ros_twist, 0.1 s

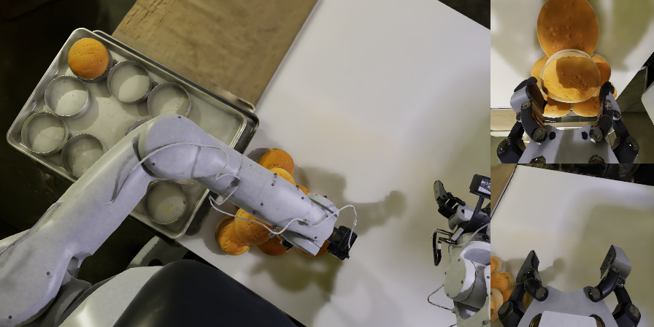R 553 -349 179, 78 21 -59, 24 -97 -2, 119. L 305 -85 48, 0 0 -100, -100 0 0, 100. Camera 227 11 1155, 13 8 -99, 52 -85 0

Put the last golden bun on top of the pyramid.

right_twist: {linear: {x: 0.000, y: 0.000, z: 0.000}, angular: {x: 0.00, y: 0.00, z: 0.00}}
right_gripper: {position: 0.120}
left_twist: {linear: {x: 0.004, y: 0.072, z: 0.098}, angular: {x: 0.00, y: 0.00, z: 0.00}}
left_gripper: {position: 0.100}
